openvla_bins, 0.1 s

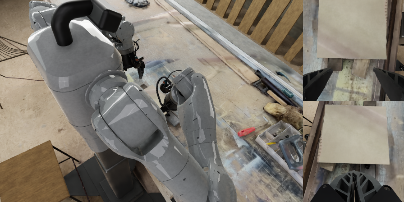R 63 39 893, -25 33 91, 76 -51 40, 0. L -84 -96 995, 16 74 65, -76 51 -40, 70. Camera 840, 1 -61 -79

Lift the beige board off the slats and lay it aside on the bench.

128 128 128 128 128 128 0 128 128 128 128 128 128 226
